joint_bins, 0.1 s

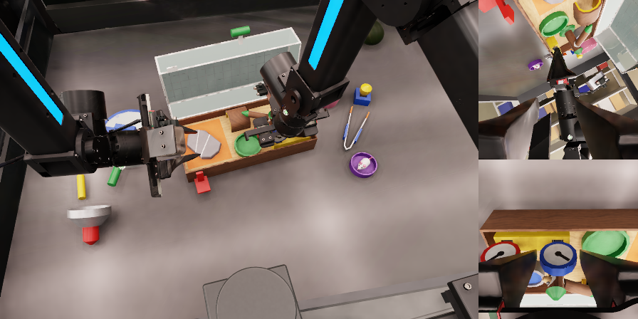R joints 16 156 74 10 3 13, 409 -144 71, 30 2 -95, -5 100 1, 47. L joints -9 149 62 31 57 85, 373 42 173, 15 -88 -46, 88 -8 46, 38. Camera 32 38 713, 47 -11 -88, -24 -97 0

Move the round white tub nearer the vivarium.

128 120 122 126 128 128 145 131 130 123 140 123 114 117
